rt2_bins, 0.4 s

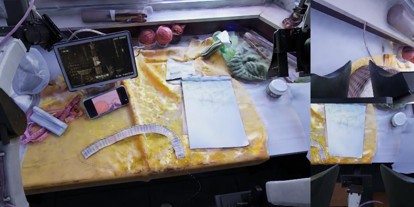R 275 -373 311, 50 1 -86, -1 -100 -2, 87. L 655 271 121, 76 -20 -62, 20 -83 52, 37. Camera 1 0 711, 49 -8 -87, -13 -99 2

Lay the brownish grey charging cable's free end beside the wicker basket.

0 128 128 128 128 128 128 0 116 132 172 170 108 94 82
